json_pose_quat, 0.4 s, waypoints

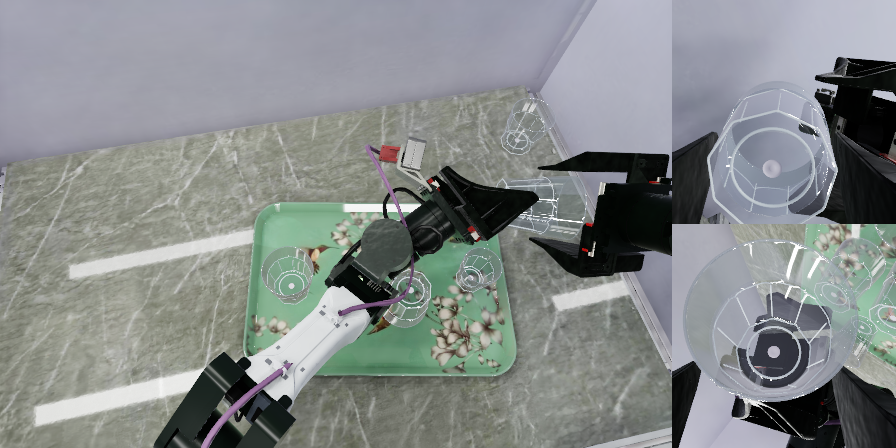R 342 -310 272, 63 14 -76, -78 19 -60, 86. L 369 -283 250, 34 -88 31, -39 17 90, 70. Camera 153 2 743, 41 -9 -91, -20 -98 1
{"right": {"position": [0.342, -0.310, 0.272], "rotation": [0.303, -0.615, 0.710, -0.161], "gripper": 0.086}, "left": {"position": [0.369, -0.283, 0.250], "rotation": [0.764, 0.585, 0.018, 0.270], "gripper": 0.070}}

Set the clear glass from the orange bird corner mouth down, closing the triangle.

{"right": {"position": [0.381, -0.353, 0.264], "rotation": [0.262, -0.701, 0.575, -0.330]}, "left": {"position": [0.372, -0.200, 0.198], "rotation": [0.574, 0.737, -0.128, 0.334], "gripper": 0.030}}
